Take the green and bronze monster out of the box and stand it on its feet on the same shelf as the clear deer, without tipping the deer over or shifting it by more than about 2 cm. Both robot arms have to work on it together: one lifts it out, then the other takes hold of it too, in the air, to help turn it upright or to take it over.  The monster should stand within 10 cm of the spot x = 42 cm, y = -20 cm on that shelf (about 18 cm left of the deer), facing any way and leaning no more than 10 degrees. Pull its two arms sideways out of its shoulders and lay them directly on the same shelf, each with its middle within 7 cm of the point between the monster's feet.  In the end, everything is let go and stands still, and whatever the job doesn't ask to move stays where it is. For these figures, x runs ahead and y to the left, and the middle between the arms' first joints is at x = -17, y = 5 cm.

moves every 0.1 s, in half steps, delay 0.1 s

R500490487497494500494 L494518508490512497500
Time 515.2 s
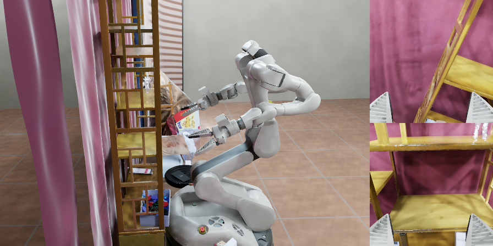C520 R493660749409541493493502600119e655615742 L507663618409540491478470593119e665616649

R501480476493488500494 L485534516478522493500
R500476470492486501489 L482544521472528491493e493528395
R498474469492486501493 L482544524474528491493e490524390
R498474469493486500490 L482544524474530491493
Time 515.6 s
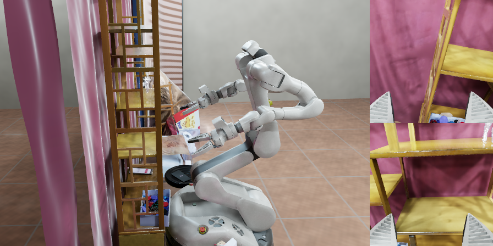C520 R493656744410540484486507599107e655616744 L505669621410543498490485598113e664620637

R498474469493486500493e491518528 L482544521472528491500
R498474469492486501490e492518531 L482546521472528491494
R500474467492486501494 L482546524474530491500
R500474467492486501490 L482544521472530491494
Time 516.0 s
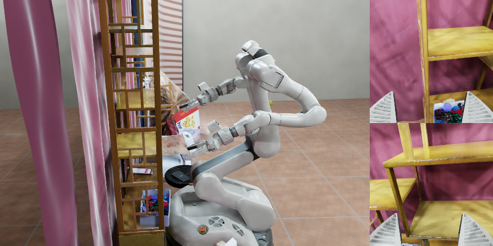C520 R493651739412538473476512596094e653620748 L501678625413549507510504599105e659624620

R498474469492486501493 L482544517472528491495
R498474469492486501490 L482544521474528491493
R498472469492486501493e475532534 L481544518472528491500
R498472469492484501490e473532540 L481544518472528491494
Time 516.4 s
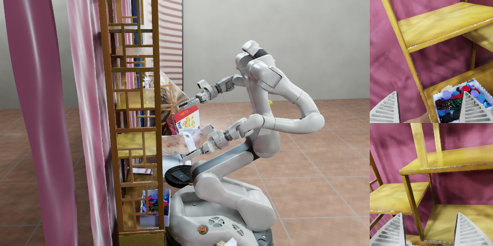C520 R493646733414536463467518593080e649625752 L498687629419556513530521593095e649627604

R500474467493484500493 L482544517472528491500
R500476467493486500490 L482544514472528491494
R498472466493486502493 L481542516472528491500
R498472469492486501490e467528538 L480542513470528493494
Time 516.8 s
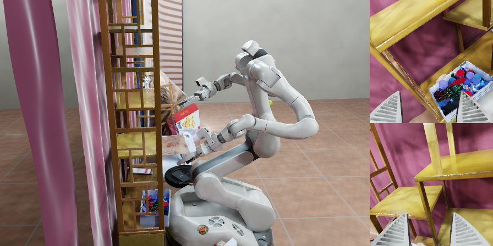C520 R493641727419533452458523588066e643631758 L495696633426564518549535580087e635628591

R500474470492486501493e464526545 L478540509470528493500
R498478473494486501490 L477540508470526493494
R499476472493486500493 L475538506470526493500
R498474469492486501490 L472538504472526494494
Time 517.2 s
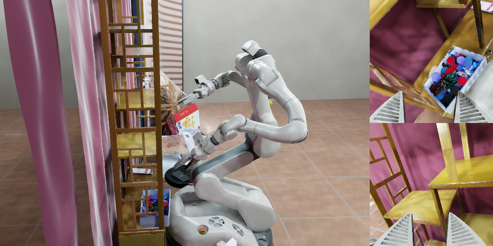C520 R493635721424530443450528582052e637636765 L493705638434573519566544560078e618627580

R498474469493486502493e459518542 L467536500471526496500
R499484482496490502500e477506538 L463542500469526494494
R497496498 L452544497471526496500
R497496500 L442542491472524497495
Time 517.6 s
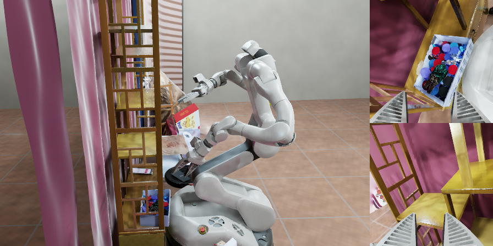C520 R493632716428527436443530577043e631640770 L490717642443580517579549537070e598627576

R498494499 L440544493474522498500
R500494500 L446526495482516501500
R500496500e504488518 L448528499484514501500
Re506486522 L452546504482518497500
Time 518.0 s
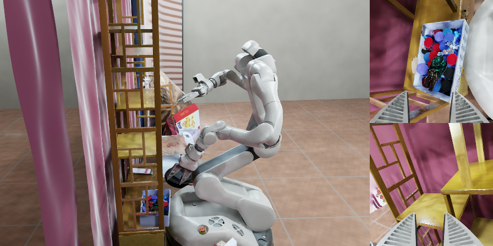C520 R493631716428527436443530576043e631639771 L483727641448585512585550517066e582629578

R502506501 L451548506484518498500
L448544503484516498500
L452552504482518497500
L448552506484518498500
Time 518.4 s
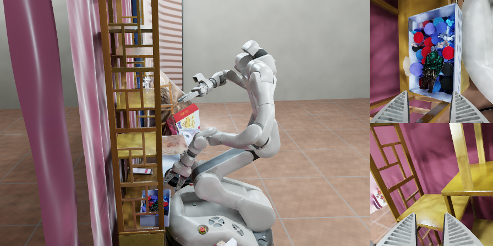C520 R493631716428527436443530576043e631638773 L476738642452588507588548500066e571632583

Re506486522 L462530504490512500500
Re505484524 L464532505490512497494
L462550504485516496494
L455552506485516496500
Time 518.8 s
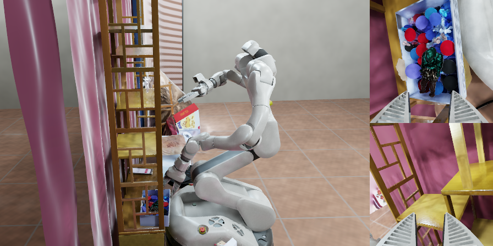C520 R493632717428527436443530576043e632636775 L470748642455589504588545486061e562634589

L465532506490510497500
L470524507491510498500
Re503486522 L474528505491510498500
Re505484524 L476526505493510500500
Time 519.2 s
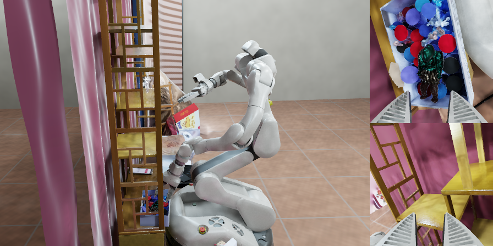C520 R493631717428527436443530576043e633636775 L464756643458591500588541476060e554635597

L478520506493508500500
L482516504493506500500
L484512505496506499500
L488510503
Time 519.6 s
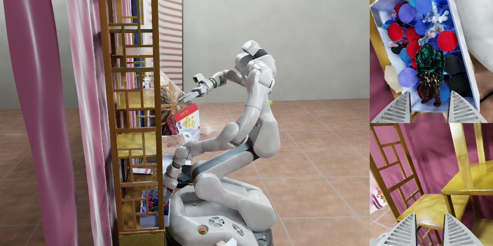C520 R493632716428527436443530576043e633634777 L461761643459591498587538470060e550636602

Re503486520 L489506502497504500500
Re503484522 L492508504
L490508503497504500500
L490508503
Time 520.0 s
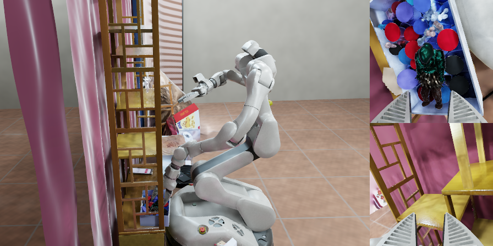C520 R493631716428527436443530576043e634632779 L460763643460591497587538468060e548636604

L490504503497504500500
L493502502
Re500490513 L496498502
Re500492513
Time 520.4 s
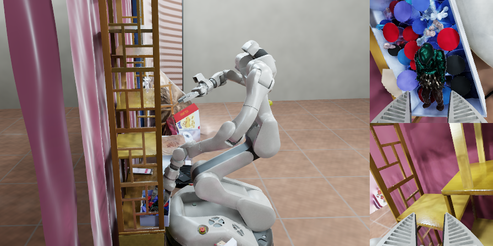C520 R493631716428527436443530576043e634632780 L459764644460591497587537466060e547636606

hold
hold
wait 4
L492520494505494496500
L485540486509486494500
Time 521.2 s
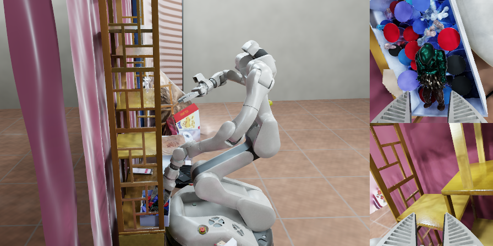C520 R493631716428527436443530576043e634631781 L458764644460592497587537466060e546636606

L489528492506488495500
L492526501504494498500
L488530503
L488530499502496497500
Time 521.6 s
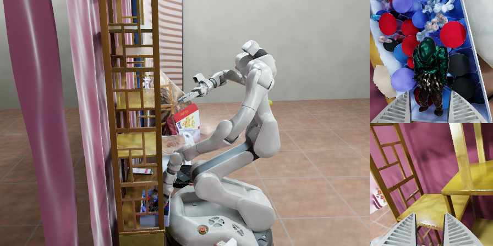C520 R493631716428527436443530576043e634631781 L456771642462592498589536472060e544636612

L492516504
L491512506
L494516505
L495516504
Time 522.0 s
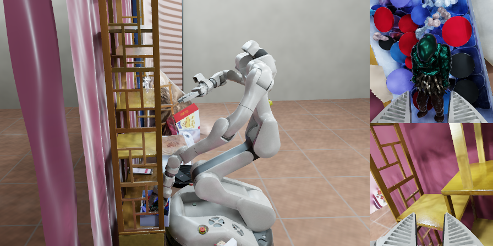C520 R493631716428527436443530576043e634631781 L454775641463593498590535473060e540635618

L496514505
L498512503
L498510503
L496510505
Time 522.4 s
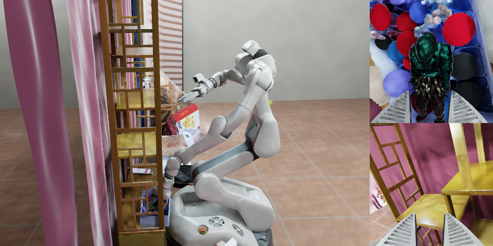C520 R493631716428527436443530576043e634631781 L453777641463593498590535473060e538634623

L496510505
L498506506
L499502504
hold
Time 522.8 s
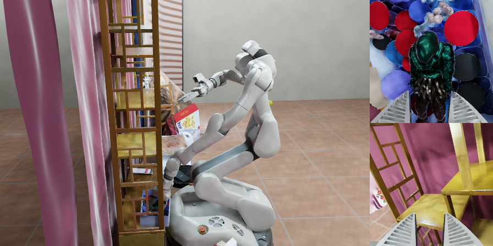C520 R493631716428527436443530576043e634631781 L452779641463593498590535473060e536633628

hold
hold
hold
hold
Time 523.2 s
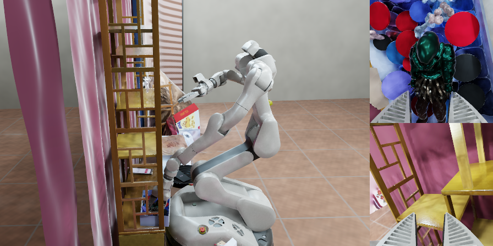C520 R493631716428527436443530576043e634631781 L452779642463593498590535474060e536633628

hold
L502500501502500501460
L500500500502500501460
L504502495500500500460
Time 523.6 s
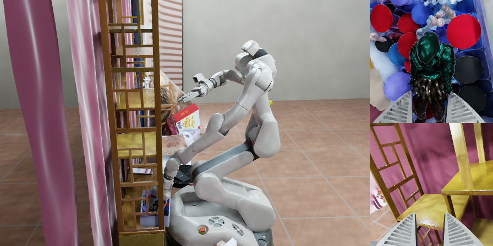C520 R493631716428527436443530576043e634631781 L452778642463593499590536474052e536633628

L501502496500498500460
L501500498500500500460
L506482499
L508464499
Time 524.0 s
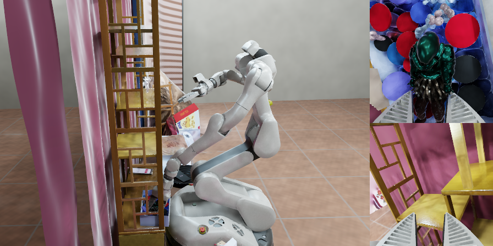C520 R493631716428527436443530576043e634631781 L453778642463593499590535474052e537634626

L514446495
L520434497
L531418508502502507490
L542406514504504511490
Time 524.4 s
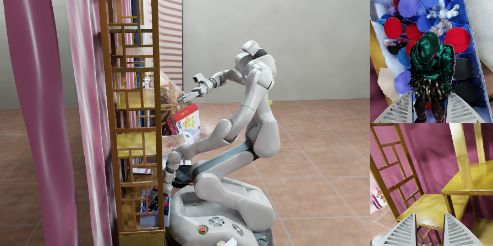C520 R493631716428527436443530576043e634631781 L456766644463593500589536474052e545635610

L556408522506504512490
L561410528506504512490
L565412533509506512490
L565412536510506513490
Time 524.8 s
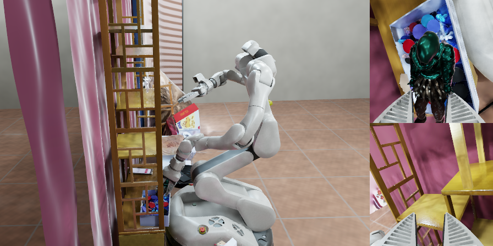C520 R493631716428527436443530576043e634631781 L466748651455589506585545473052e557635594

L565412533508506513490
L565412536508506513490
L552406541512508517490
L544404545514510521490
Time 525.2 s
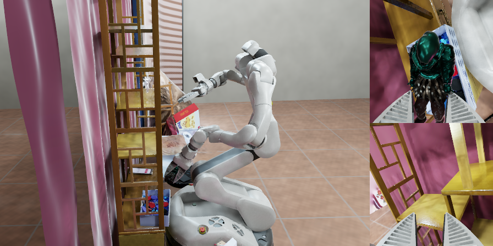C520 R493631716428527436443530576043e634631781 L478730659447584514579554473052e569632584

L526404545518512526490
L514406545520514527490
L511412548520516527490
L509414552521516528490
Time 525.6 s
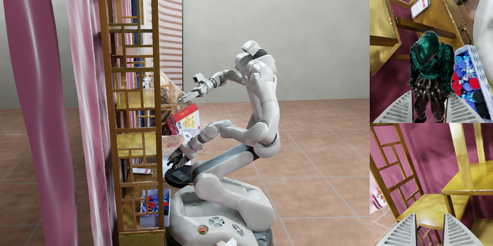C520 R493631716428527436443530576043e634631781 L480710668434570529565572475052e578627577

L506416552521516528490
L506416552521518528490
L506414552521518528490
L506414552521516528490
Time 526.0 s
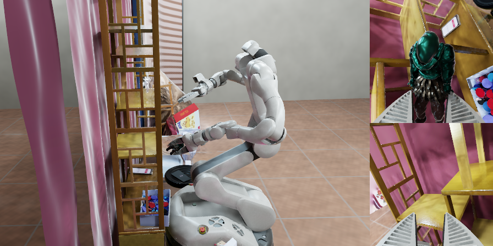C520 R493631716428527436443530576043e634631781 L479692678426548546545587482052e584621573

L504414551521516528490
L503414550520516527490
L498410549520516527490
L496400549521516528490
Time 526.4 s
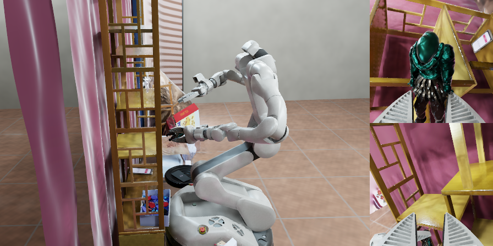C520 R493631716428527436443530576043e634631781 L479674688424525560525596492052e585619571

L489394544520514527490
L484392541516512525490
L486406535513510520490
L490420527510508517490
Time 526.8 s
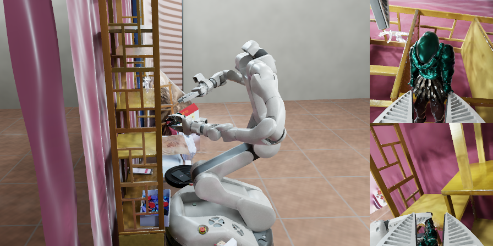C520 R493631716428527436443530576043e634631781 L476656696427505568509600503052e584620572

L492438521508506513490
L494448518507506510490
L497468510502504507490
L501484506
